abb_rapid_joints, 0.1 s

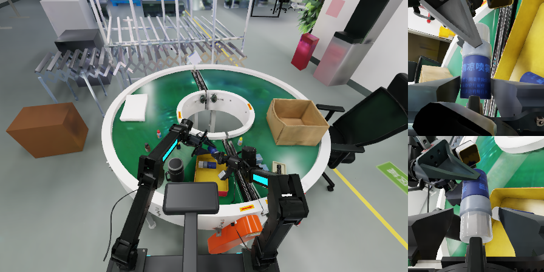R joints 5 98 48 22 -44 -152, 426 -103 155, 58 74 -34, 35 -60 -72, 64. L joints -20 148 138 -56 64 -46, 467 -81 158, -13 -90 -42, -27 44 -86, 39. Camera -124 -8 870, 69 -3 -72, -1 -100 3
T_ROB_R: MoveAbsJ [5.4,98.3,48.5,22.0,-44.0,-152.1], vmax, fine, tool0;
T_ROB_R: g_MoveTo 63.6;
T_ROB_L: MoveAbsJ [-19.8,148.1,138.0,-56.1,63.9,-45.7], vmax, fine, tool0;
T_ROB_L: g_MoveTo 38.8;

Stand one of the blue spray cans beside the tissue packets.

T_ROB_R: MoveAbsJ [5.2,98.4,48.8,22.5,-43.6,-151.9], vmax, fine, tool0;
T_ROB_R: g_MoveTo 24.8;
T_ROB_L: g_MoveTo 24.2;
